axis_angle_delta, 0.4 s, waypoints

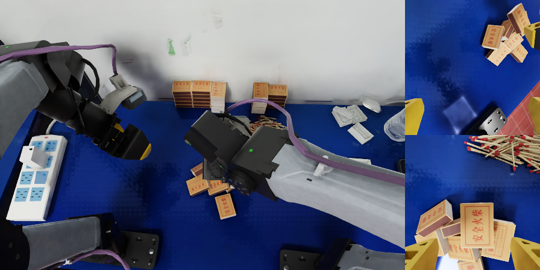R 191 -11 83, 37 13 -92, 11 -99 -10, 61. L 196 189 149, 0 -50 -86, -49 -76 44, 92. Camera -12 -13 619, 45 11 -89, 11 -99 -7

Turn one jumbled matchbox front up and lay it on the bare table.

right position: 1.0 0.2 -3.0; rotation: -0.79 0.58 0.21 4.2; gripper: 6.1
left position: 0.0 0.0 0.0; gripper: 9.2
